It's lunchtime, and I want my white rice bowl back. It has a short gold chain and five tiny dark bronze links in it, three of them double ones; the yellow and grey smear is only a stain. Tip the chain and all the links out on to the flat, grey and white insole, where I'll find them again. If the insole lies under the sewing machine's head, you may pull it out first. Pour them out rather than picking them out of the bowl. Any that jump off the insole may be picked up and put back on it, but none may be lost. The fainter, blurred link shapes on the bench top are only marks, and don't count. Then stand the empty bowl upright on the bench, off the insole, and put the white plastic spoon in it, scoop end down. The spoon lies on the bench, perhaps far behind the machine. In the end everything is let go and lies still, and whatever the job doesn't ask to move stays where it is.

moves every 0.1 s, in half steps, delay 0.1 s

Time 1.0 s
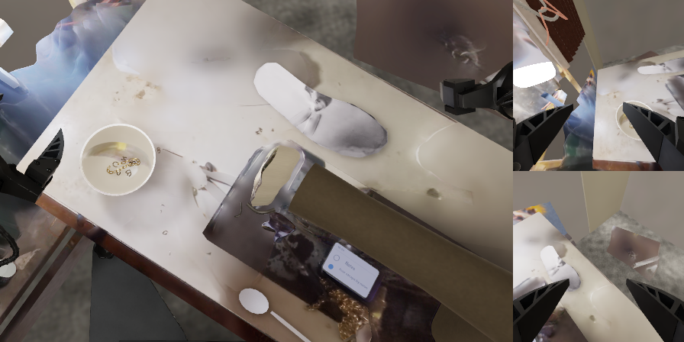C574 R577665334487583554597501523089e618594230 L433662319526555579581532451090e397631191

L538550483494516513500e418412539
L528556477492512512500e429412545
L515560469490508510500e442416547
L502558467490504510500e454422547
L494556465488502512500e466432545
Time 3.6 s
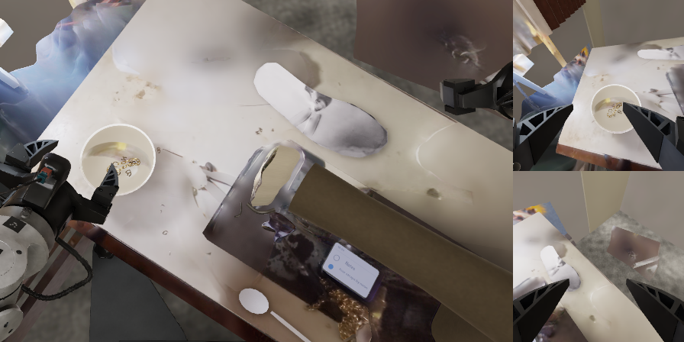C574 R577665334487583554597501523089e618594230 L443686313513567573593518467090e380614214

L561510511494486489500e520540553
L565508509493492493500e521534559
L564508505491494496500e522528565
L561506501490498502500e523520571
L556504496491502506500e524512575
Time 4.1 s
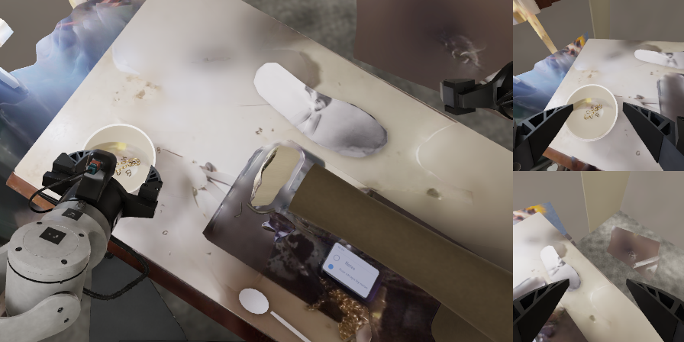C574 R577665334487583554597501523089e618594230 L457692311509574567596512475090e385622228

L548500497494504509500e522504575
L534500496495504515500e524496575
L524498496495506517500e523490571
L514496499495508519500e520484565
L502494502498506521500e519482560
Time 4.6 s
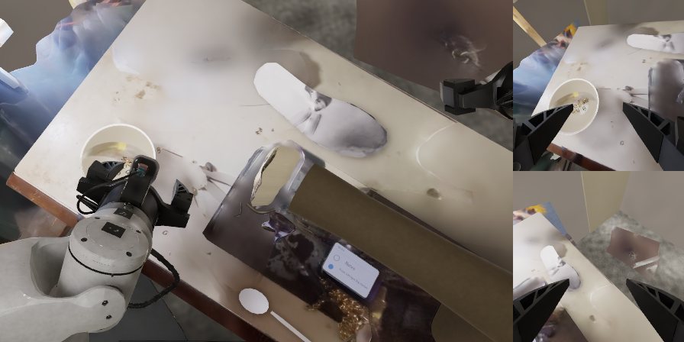C574 R577665334487583554597501523089e618594230 L463694308500580560593522470090e390622244

L496492503500506520500e517480550
L494492503501506516500e513482540
L495492505502504512500e509484529
L497494507501502508500e507490517
L501496506e504496509
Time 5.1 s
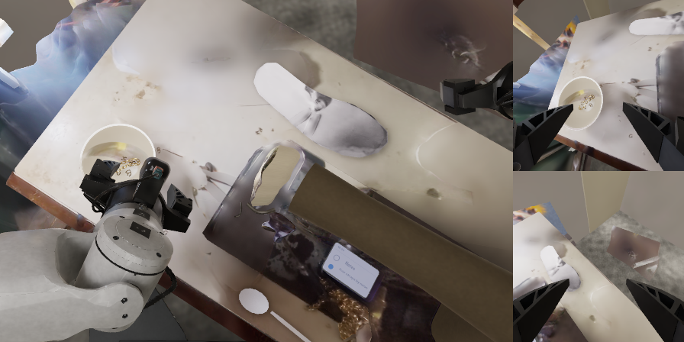C574 R577665334487583554597501523089e618594230 L462693307492580560588534467090e393618253

L501498504
hold
hold
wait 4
L501514508500500500460
L501528514500500500460
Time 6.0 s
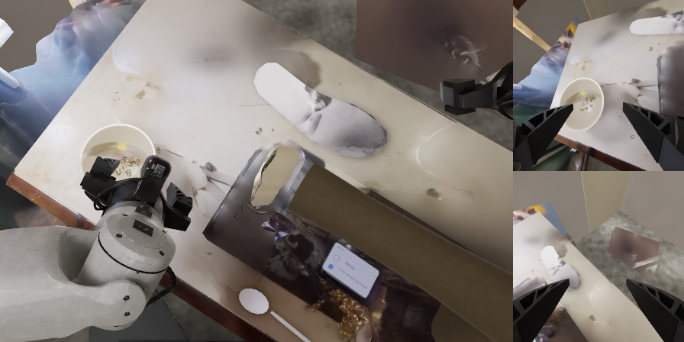C574 R577665334487583554597501523089e618594230 L462694309492580560588534467076e393618254

L499534514500500500460
L500532510500500500475
L499528508500500500487
L499522504
L498518502
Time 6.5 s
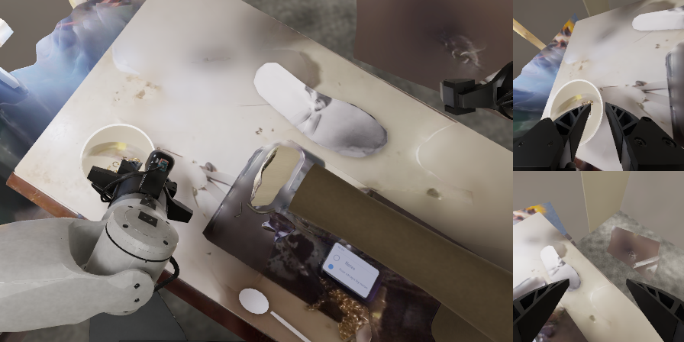C574 R577665334487583554597501523089e618594230 L461700312492579561588534467032e395620255

L500514502
L500512502
L500512500
L500514500
L500514500
